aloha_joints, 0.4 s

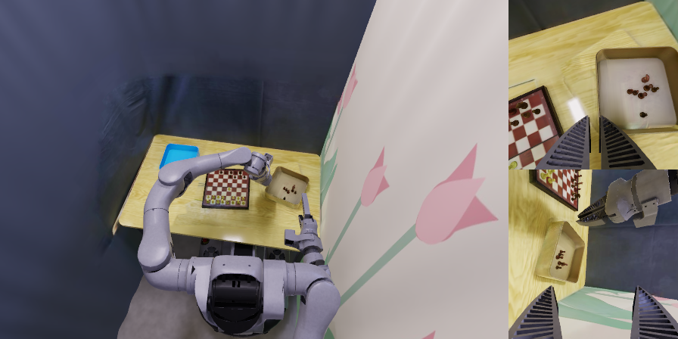R joints -152 16 14 -164 -81 21 25, 369 -254 213, 94 2 -34, 34 2 94, 119. L joints 1 16 92 -82 -141 43 63, 550 -95 101, 31 -15 -94, -45 -89 0, 14. Camera -187 -29 1333, 55 -1 -83, 2 -100 3
[0.022, 0.277, 1.606, -1.439, -2.455, 0.748, 1.093, 0.12, -2.654, 0.286, 0.252, -2.859, -1.419, 0.373, 0.439, 0.99]

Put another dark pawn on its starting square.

[-0.041, -0.083, 1.692, -1.086, -2.588, 0.812, 1.061, 0.12, -2.654, 0.286, 0.252, -2.859, -1.419, 0.373, 0.439, 0.99]
